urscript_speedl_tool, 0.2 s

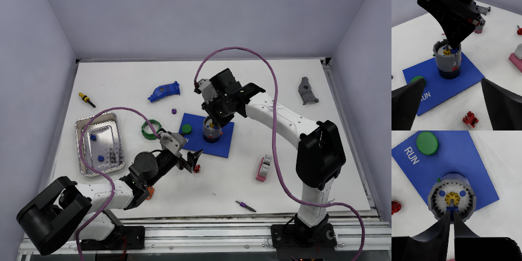R 74 845 517, -38 87 33, 66 0 75, 6. L -12 812 416, 69 1 73, 73 0 -69, 82. Camera 969, 0 87 50, 100 -1 0

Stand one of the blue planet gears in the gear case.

speedl(in_tool([-0.003, -0.001, 0.002, 0.00, 0.00, 0.00]), a=5) # right
rq_move(194) # right
speedl(in_tool([0.000, 0.000, 0.000, 0.00, 0.00, 0.00]), a=5) # left
rq_move(13) # left
